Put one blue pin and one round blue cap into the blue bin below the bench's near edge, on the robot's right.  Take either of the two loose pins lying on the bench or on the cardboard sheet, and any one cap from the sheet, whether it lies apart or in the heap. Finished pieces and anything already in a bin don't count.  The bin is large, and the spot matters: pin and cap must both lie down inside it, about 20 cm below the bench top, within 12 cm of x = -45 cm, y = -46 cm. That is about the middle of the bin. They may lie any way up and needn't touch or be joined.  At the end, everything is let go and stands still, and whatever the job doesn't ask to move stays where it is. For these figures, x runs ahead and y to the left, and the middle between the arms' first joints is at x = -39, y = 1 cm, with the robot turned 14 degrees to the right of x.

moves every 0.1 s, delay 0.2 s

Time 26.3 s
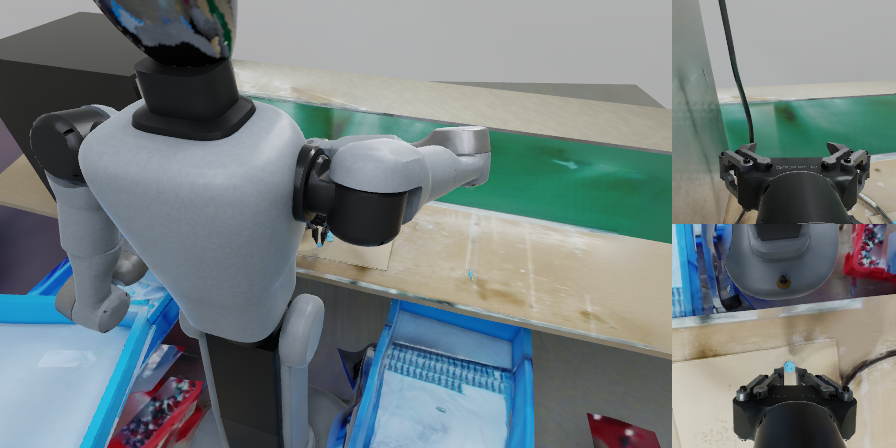C543 R492702447499600500408499540016e568601408 L443665514540529587591500458102e379656364

R542493439
R541495440
R541497439
R541498438
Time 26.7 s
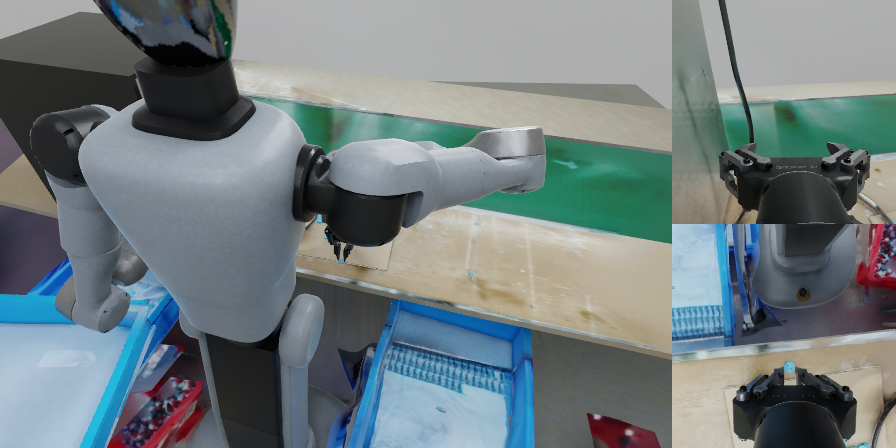C543 R508699425500600501408499539016e584593389 L443665514540529587591500458102e379656364

R541504438
R541508438
R540516438
R539522439
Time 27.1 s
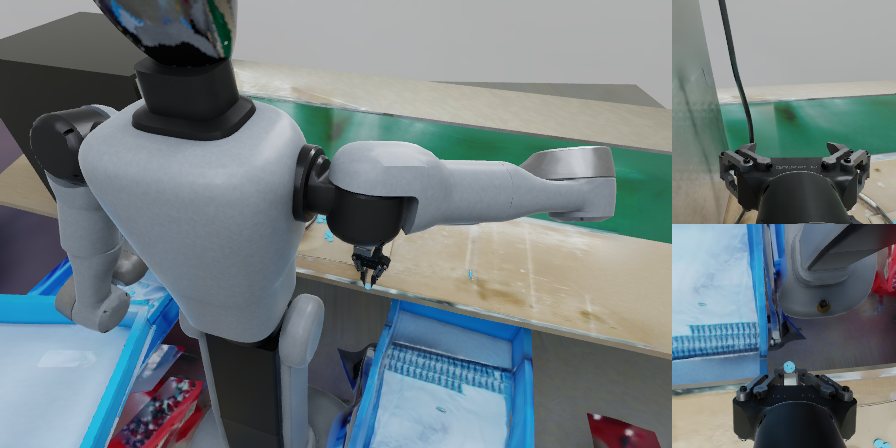C543 R525700402500600502408499538016e594587362 L443665514540529587591500458102e379656364

R538531440497502499500
R537536442497502499500
R537543446e495495463
R537548447e496499476
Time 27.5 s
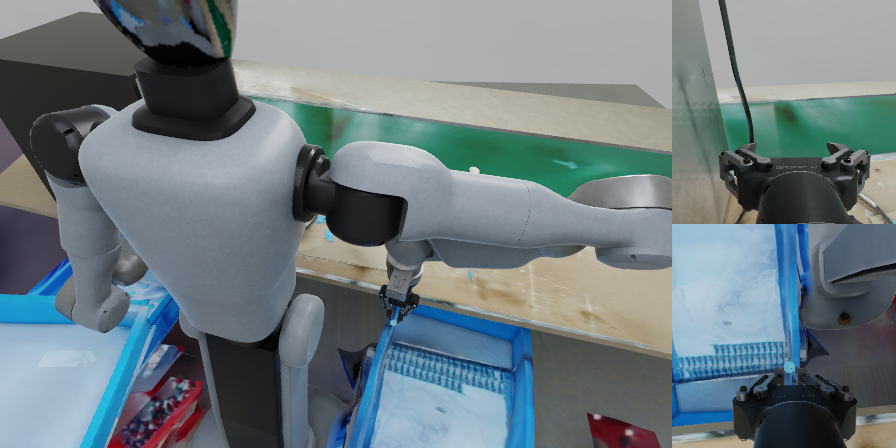C543 R539711382499600502408499538016e596582339 L443665514540529587591500458102e379656364

R535553451
R534556455
R531560459
R528562461
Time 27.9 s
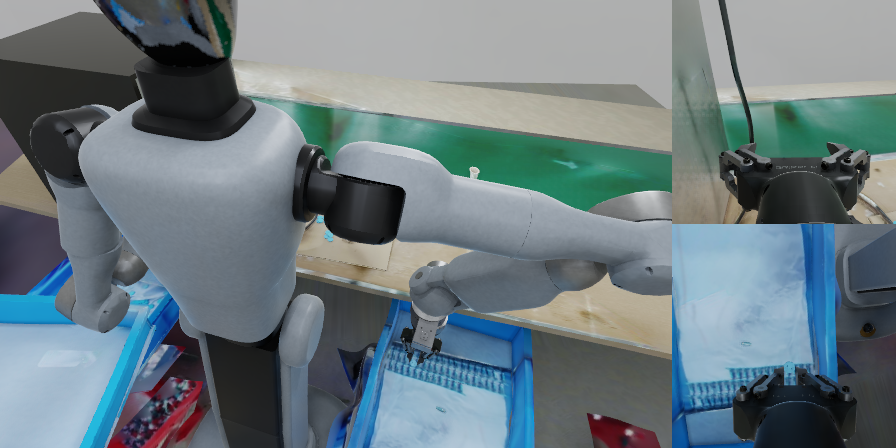C543 R551731365499600501408499540016e595584334 L443665514540529587591500458102e379656364

R525560466
R523556469e493537515
R519547476e492533508
R516539480
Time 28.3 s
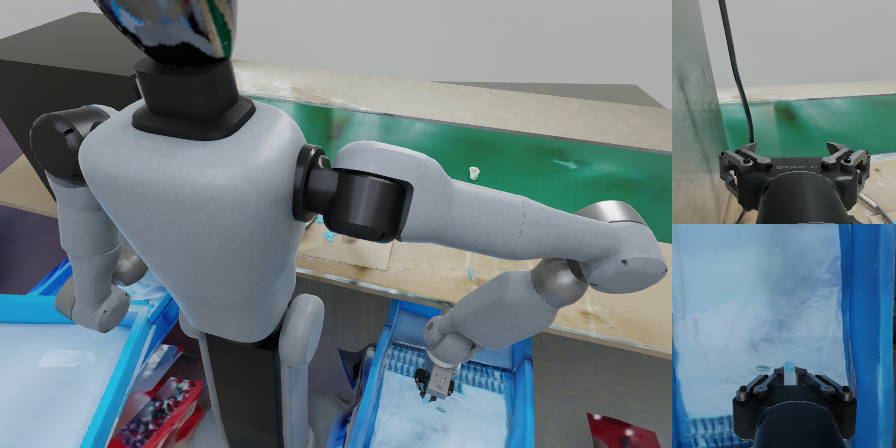C543 R559754353499600500408499540016e594595342 L443665514540529587591500458102e379656364

R512527486
R510519490
R506510494
R503504497
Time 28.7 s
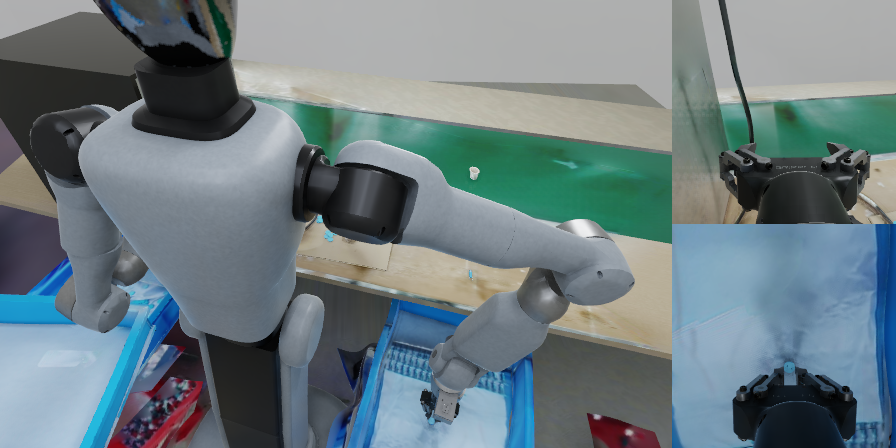C543 R563766347500600500408500539016e591604344 L443665514540529587591500458102e379656364

R502501498
R502501498
R502501498
hold
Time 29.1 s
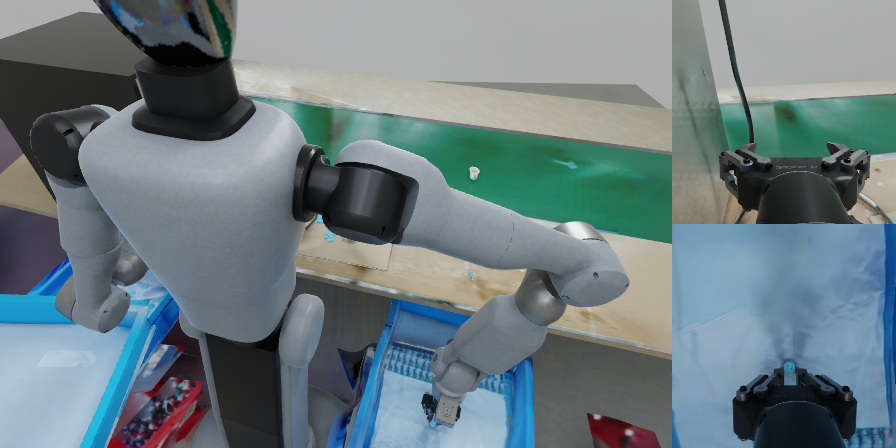C543 R564767347500600499408500539016e591606345 L443665514540529587591500458102e379656364

hold
hold
R500499500500500500514
R500499500500500500514
R500489500500500500517
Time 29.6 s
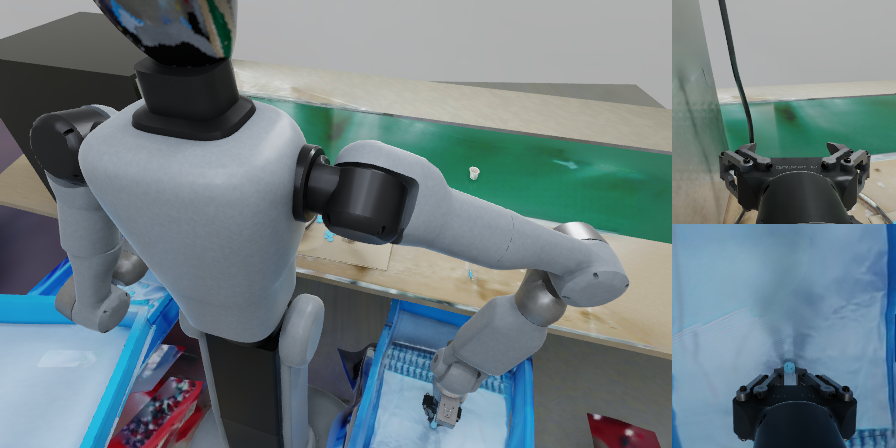C543 R564767347500600499408500539018e591605344 L443665514540529587591500458102e379656364

R500479500500500500509
R500460500500500500538
R498446501500500500534
R497441502501500501540
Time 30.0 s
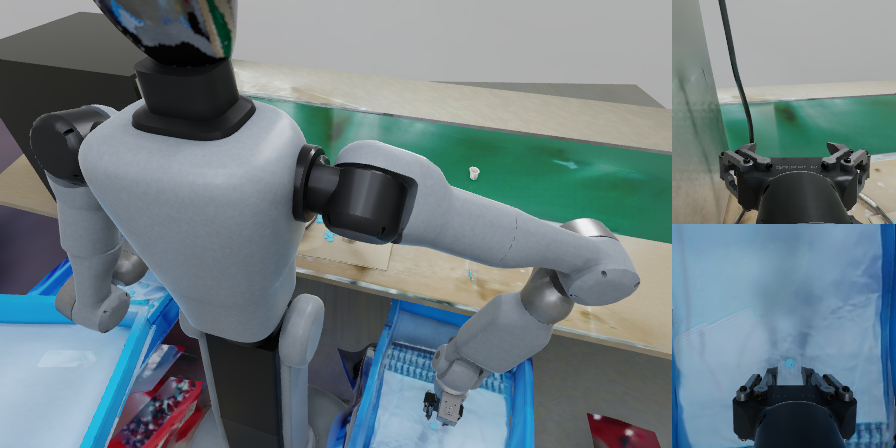C543 R565759346501600499408501539044e592598340 L443665514540529587591500458102e379656364

R496443503501500501537
R498457502500501500530
R497471504501501500517
R498486504501500501506
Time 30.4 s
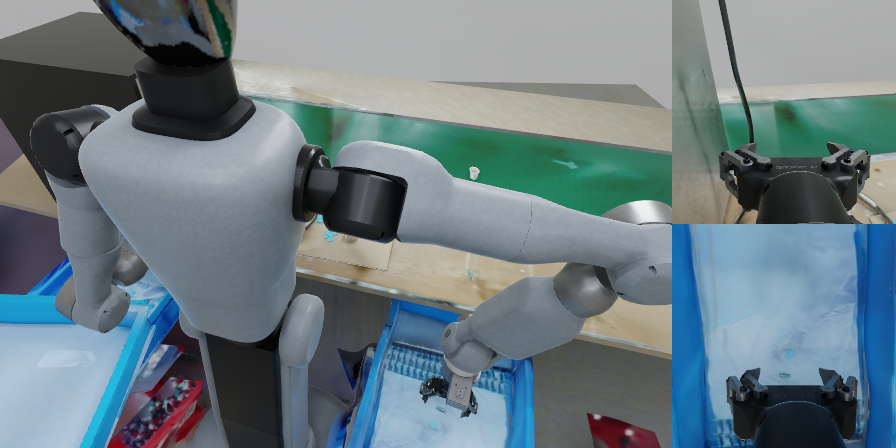C543 R565738346501600498408501539096e594582328 L443665514540529587591500458102e379656364

R499495501
R500499502
hold
hold
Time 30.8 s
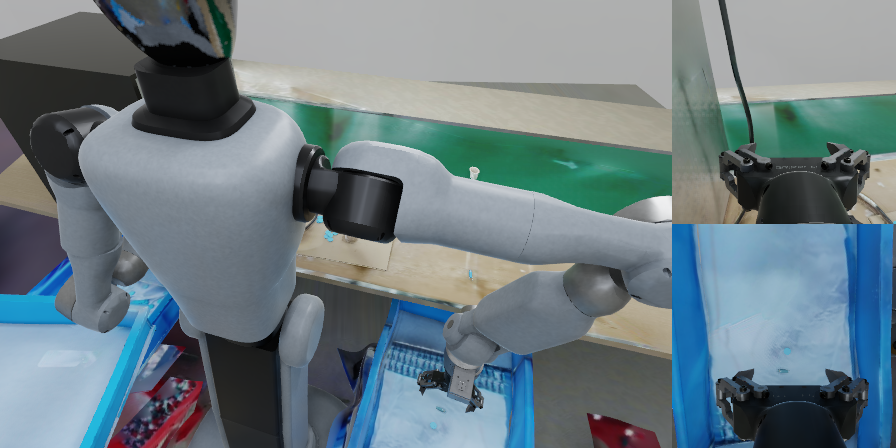C543 R564735346500600499408500539101e593577324 L443665514540529587591500458102e379656364

hold
hold
hold
hold
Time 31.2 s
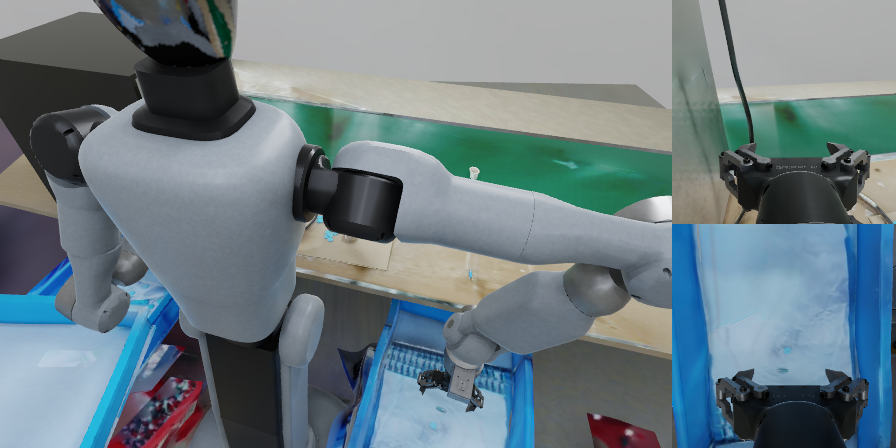C543 R564735346500600499408500539101e593577324 L443665514540529587591500458102e379656364

hold
hold
hold
hold
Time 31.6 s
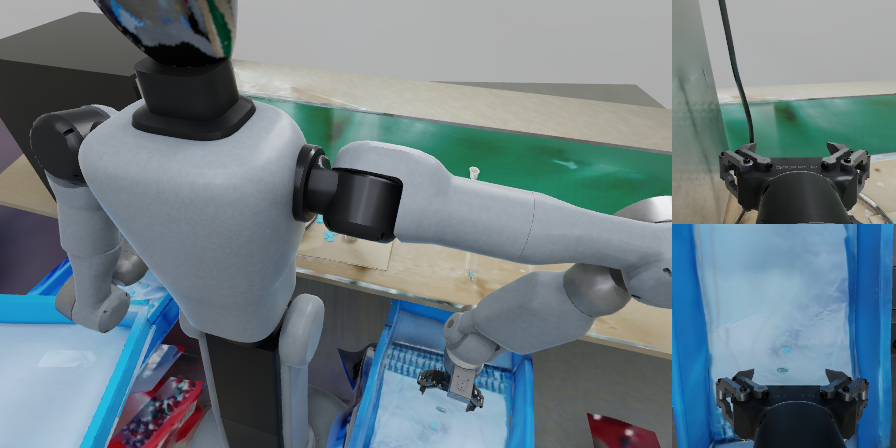C543 R564734347500600499408500539101e593577324 L443665514540529587591500458102e379656364

hold
hold
hold
hold
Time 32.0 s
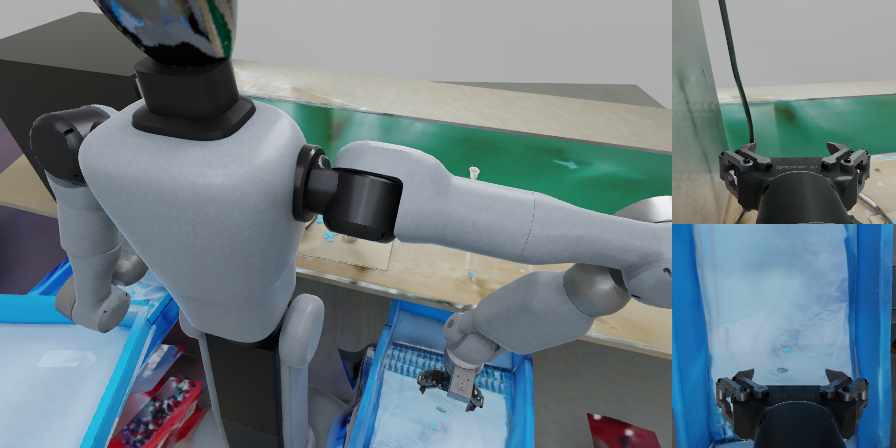C543 R564734347500600499408500539101e593577324 L443665514540529587591500458102e379656364

done
